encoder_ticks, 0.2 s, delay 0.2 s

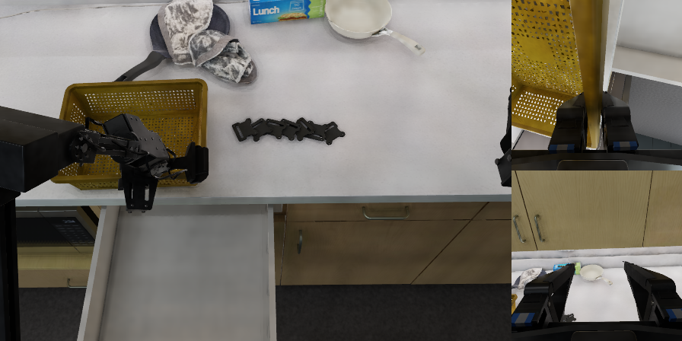R joints 1 -55 68 0 -16 0, 293 -294 463, 100 -1 4, -1 -100 -1, 67. L joints -15 38 19 52 36 25, 424 281 55, 22 42 -88, -97 -2 -26, 11. Camera -15 15 845, 50 1 -87, -1 -100 -2
2064,1417,2824,2050,1869,2047,67,1878,2483,2268,2645,2458,2329,11

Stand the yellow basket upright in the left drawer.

2064,1417,2824,2050,1869,2047,67,1878,2484,2268,2653,2455,2323,0
